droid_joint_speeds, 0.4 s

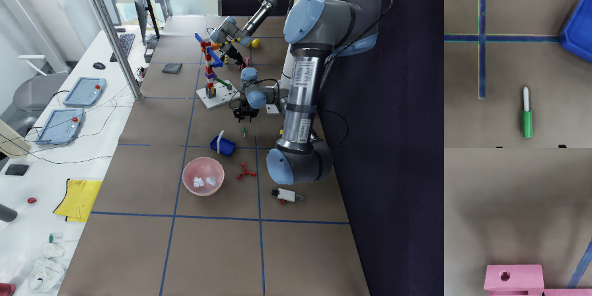R joints 38 -77 96 -107 153 38, 262 -354 25, -70 8 -71, -8 -100 -4, 12. L joints -21 -99 -121 -94 -104 -167, 275 262 85, 0 0 -100, 100 4 0, 57. Camera 360 1117 1016, 3 -58 -82, -100 -4 -2

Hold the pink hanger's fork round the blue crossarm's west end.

[0.02, -0.01, 0.07, -0.11, 0.00, -0.05, 1.00, 0.00, 0.00, 0.00, 0.00, 0.00, 0.00, 0.35]
